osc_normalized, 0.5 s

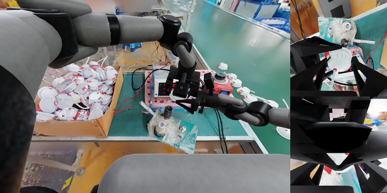R 407 -84 207, 35 92 -15, 93 -36 -1, 74. L 408 -78 225, -1 0 -100, 35 94 -1, 68. Base. Camera 64 59 556, 70 0 -72, 0 -100 0

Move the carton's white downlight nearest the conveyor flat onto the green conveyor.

[0.003, -0.001, 0.017, 0.007, -0.021, 0.002, -0.20, 0.007, -0.005, 0.010, -0.006, -0.002, -0.007, -0.75, 0.000, 0.000, 0.000]
